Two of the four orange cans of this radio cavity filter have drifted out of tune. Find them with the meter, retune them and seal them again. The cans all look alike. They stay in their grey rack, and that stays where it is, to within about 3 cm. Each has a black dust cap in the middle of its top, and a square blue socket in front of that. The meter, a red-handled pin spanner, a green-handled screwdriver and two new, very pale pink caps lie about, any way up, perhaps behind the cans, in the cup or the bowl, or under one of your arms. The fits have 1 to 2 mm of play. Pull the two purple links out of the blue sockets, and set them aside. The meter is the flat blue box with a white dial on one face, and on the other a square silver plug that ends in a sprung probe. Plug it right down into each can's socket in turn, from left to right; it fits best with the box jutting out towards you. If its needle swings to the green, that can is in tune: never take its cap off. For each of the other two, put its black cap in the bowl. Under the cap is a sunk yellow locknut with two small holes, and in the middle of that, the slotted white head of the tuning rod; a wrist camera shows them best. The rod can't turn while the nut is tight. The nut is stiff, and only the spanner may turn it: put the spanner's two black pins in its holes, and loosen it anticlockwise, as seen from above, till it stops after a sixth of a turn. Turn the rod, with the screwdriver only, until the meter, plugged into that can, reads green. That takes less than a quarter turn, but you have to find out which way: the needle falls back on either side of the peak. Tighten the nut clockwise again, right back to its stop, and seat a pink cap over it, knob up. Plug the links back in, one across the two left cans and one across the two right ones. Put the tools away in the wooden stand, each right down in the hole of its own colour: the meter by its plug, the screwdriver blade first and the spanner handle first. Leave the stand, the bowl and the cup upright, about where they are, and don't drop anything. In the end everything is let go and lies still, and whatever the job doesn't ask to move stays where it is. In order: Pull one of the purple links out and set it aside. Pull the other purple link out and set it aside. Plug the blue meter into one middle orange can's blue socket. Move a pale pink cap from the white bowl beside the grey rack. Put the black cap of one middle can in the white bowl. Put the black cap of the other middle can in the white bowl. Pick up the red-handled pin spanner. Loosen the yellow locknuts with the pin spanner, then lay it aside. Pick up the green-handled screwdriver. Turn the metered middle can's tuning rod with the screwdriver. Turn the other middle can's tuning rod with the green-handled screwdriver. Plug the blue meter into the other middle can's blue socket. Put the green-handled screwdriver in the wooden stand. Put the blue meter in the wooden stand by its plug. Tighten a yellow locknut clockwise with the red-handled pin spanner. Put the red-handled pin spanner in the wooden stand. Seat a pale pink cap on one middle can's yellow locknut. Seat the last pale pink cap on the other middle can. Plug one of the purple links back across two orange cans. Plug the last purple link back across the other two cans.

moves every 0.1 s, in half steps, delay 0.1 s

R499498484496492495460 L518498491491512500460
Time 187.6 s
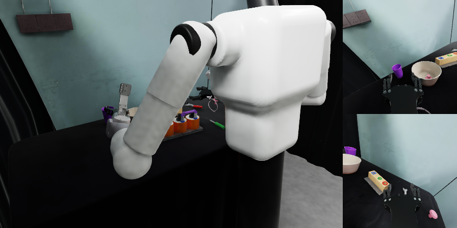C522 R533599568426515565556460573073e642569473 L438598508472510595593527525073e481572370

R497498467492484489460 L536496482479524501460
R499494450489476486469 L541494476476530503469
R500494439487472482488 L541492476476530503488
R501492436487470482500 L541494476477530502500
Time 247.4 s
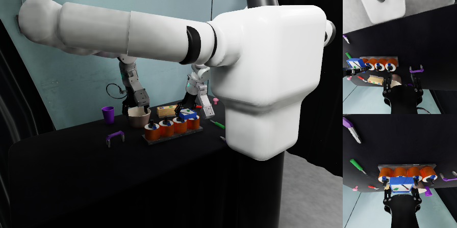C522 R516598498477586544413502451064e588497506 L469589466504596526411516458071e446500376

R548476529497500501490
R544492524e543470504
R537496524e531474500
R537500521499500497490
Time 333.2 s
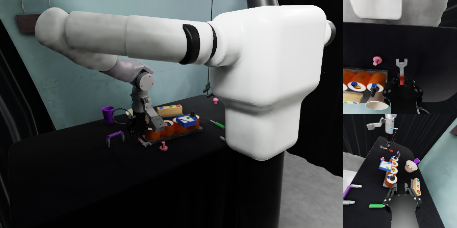C522 R544587527416546471451458576029e650516500 L469615457488598514421499438014e445506388

L493534483e497540474
L501530494
L504526502
L504520506
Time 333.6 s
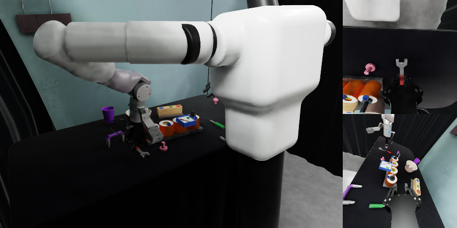C522 R544587527416546471451458576029e650516500 L468623453489598513421499439014e445512385

L504516506
L502514505e502520496
L502514505e500522496
L503512504
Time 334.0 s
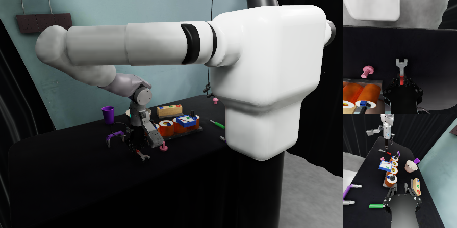C522 R544587527416546471451458576029e650516500 L468626453488598513421499439014e445514386

L502510505
L503510508
L503504508
L504500506
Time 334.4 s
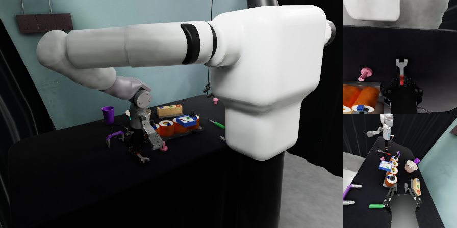C522 R544587527416546471451458576029e650516500 L468628453488598513421499439014e445516386

L504500506
L504500506
L504500506
L504500505
L504500502
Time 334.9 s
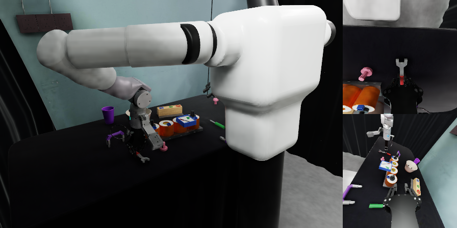C522 R544587527416546471451458576029e650516500 L468628453489598514421499439014e445516386

hold
hold
hold
L500500500500502500516
L500500500500502500516
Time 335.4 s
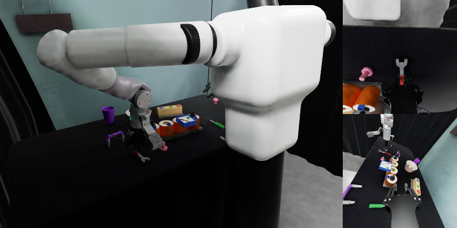C522 R544587527416546471451458576029e650516500 L468628454489598514420500439014e445516386

L500500500500500500513
hold
hold
hold
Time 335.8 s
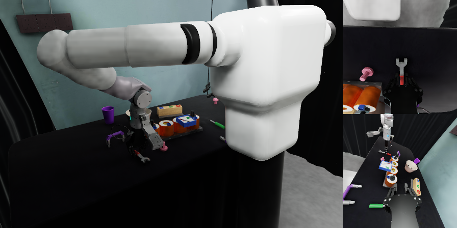C522 R544587527416546471451458576029e650516500 L468628454489598514420500440027e445516386

hold
R503506499509496496500 L501478498
R505512498515492492500 L502454496
R505512498523488489500 L500452500
R510516498530486486500 L500462504
R510514498530484486500 L499478502
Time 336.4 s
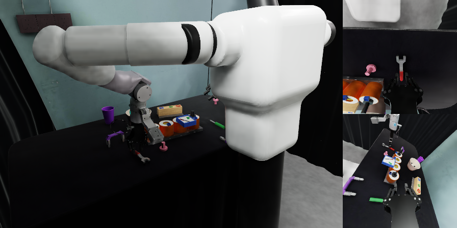C522 R546591526422556472442453566029e651515500 L469622453489599513420500440028e445514383

R510514498527482487500 L499490502
R509516500527482487500 L499496502
R508518497527480487500 L499496502
R506516496525478486500 L499496502
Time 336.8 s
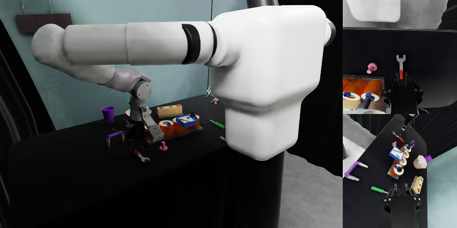C522 R549596526434571476428448545029e650513501 L469620453489598514420500440028e445513382

R506516496524478483500 L499496502
R508516497524478483500
R509516496523476485500
R509518496522476484500
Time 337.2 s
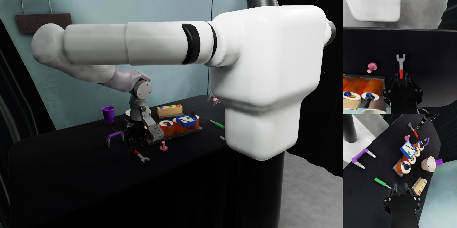C522 R551600526445581480417451526029e649512502 L469620453489598514420500440028e445513382

R509518496520474483500
R509516496518474482500
R508516497518474482500
R508516497518472482500
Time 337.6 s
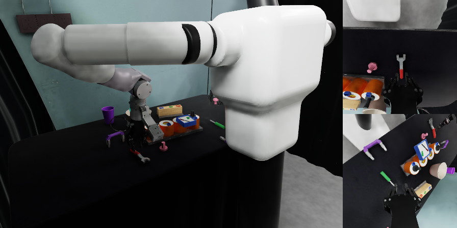C522 R554605526462591484408462500029e644511504 L469620453489598514420500440028e445513382

R509518496516470481500
R509518496514470480500e473506513
R509518496514472480500e471508512
R509520496512472481500
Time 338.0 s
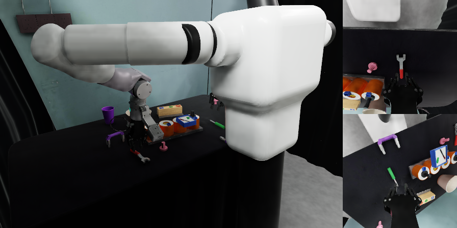C522 R557608526477597489405475479029e639511506 L469620453489598514420500440028e445513382

R510520494510470480500
R510520498511470479500
R509518500510470480500
R509524500506476483500
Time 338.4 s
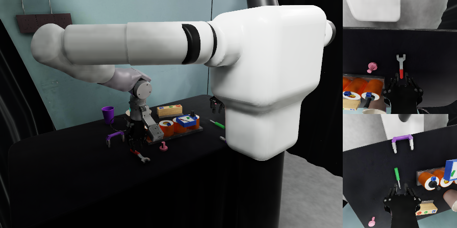C522 R560613525495600494411493455029e631512509 L469620453489598514420500440028e445513382

R507528499505482487500
R505526498504486488500
R504516497501492494500
R503514499
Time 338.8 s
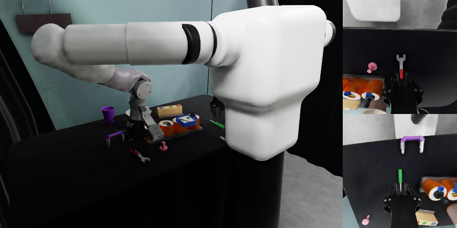C522 R561617525503600496415500447029e626513510 L469620453489598514420500440028e445513382

R502514501
R501516498
R498516499
R501516498
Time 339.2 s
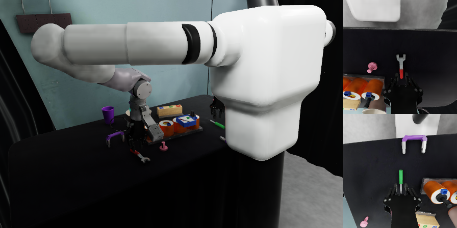C522 R561620525503600496416501446029e625514511 L469620453489598514420500440028e445513382

R501514498
R500508500
hold
hold
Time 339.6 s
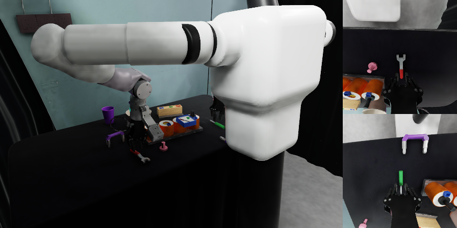C522 R561622525503600496415501447029e625515511 L469620453489598514420500440028e445513382

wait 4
R501514498
R501522498
R501524498502500501500
R500518500
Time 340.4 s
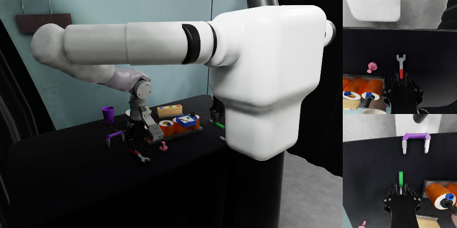C522 R561625525503600496416501446029e624516511 L469620453489598514420500440028e445513382

R501516498
R500514500
R500514500
R500516500
